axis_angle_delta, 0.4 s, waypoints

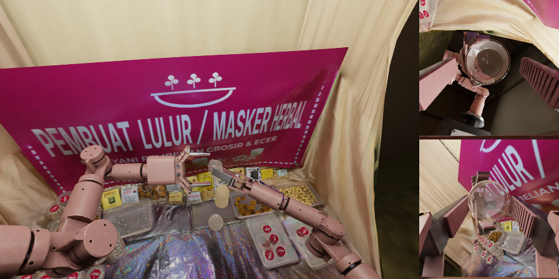R 462 -23 379, 46 88 13, 71 -28 -65, 56. L 468 -2 383, 1 -100 5, 60 4 80, 81. Base. Camera 57 1 833, 77 0 -63, 1 -100 0

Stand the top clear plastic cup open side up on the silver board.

right position: 0.0 0.0 0.0; gripper: 5.2
left position: 0.0 -0.6 0.4; rotation: -0.49 -0.31 0.81 0.2
base: 0.0 0.0 0.0
